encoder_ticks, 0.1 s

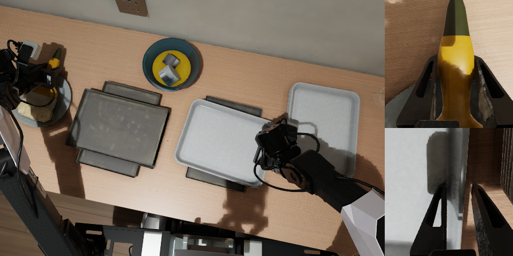R joints 34 106 -66 32 -10 47, 297 -165 36, 22 2 -97, -24 -97 -7, 22. L joints 27 132 -94 7 -28 29, 519 502 33, 67 -16 -72, -23 -97 0, 33. Camera 184 44 865, 21 2 -98, 8 -100 0
2440,3260,1301,2413,1935,2579,22,2351,3555,980,2126,1726,2375,33

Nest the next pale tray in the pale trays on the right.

2433,3269,1313,2391,1939,2571,0,2342,3579,934,2180,1746,2381,0
